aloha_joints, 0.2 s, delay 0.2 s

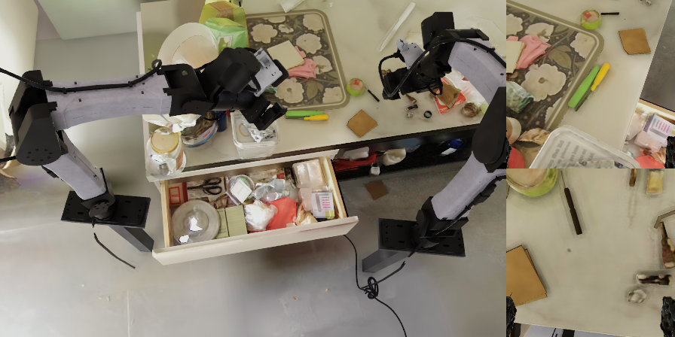R joints 7 100 77 -54 -5 -15, 368 -341 537, 23 11 -97, 37 -93 -2, 90. L joints -63 89 73 -23 -10 -6, 233 8 652, 49 -60 -63, -79 -61 -3, 94. Camera -261 19 1340, 41 2 -91, 9 -100 2
[-1.099, 1.556, 1.277, -0.404, -0.168, -0.102, 1.00, 0.121, 1.740, 1.351, -0.937, -0.084, -0.256, 0.95]

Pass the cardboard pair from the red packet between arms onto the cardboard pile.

[-1.184, 2.055, 1.544, -0.018, -0.329, -0.175, 1.00, -0.127, 2.133, 1.872, -1.252, 0.037, 0.106, 0.95]
